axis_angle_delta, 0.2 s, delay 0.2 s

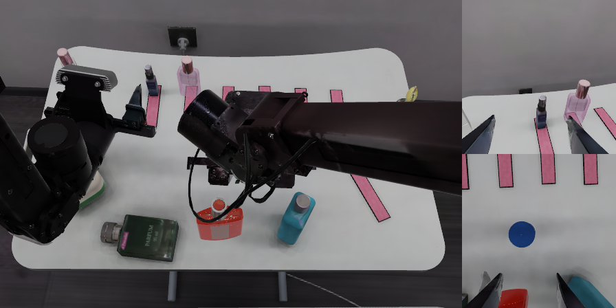R 269 -41 110, 38 -4 -92, -6 -100 2, 48. L 398 171 136, 96 -21 -17, -21 -98 1, 65. Camera -5 -5 691, 45 -1 -89, 0 -100 1

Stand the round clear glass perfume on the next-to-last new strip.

right position: 0.4 0.4 -1.7; rotation: 0.95 0.28 -0.11 0.5; gripper: 4.9
left position: 0.0 0.0 0.0; rotation: 0.59 -0.74 0.33 0.1; gripper: 6.5
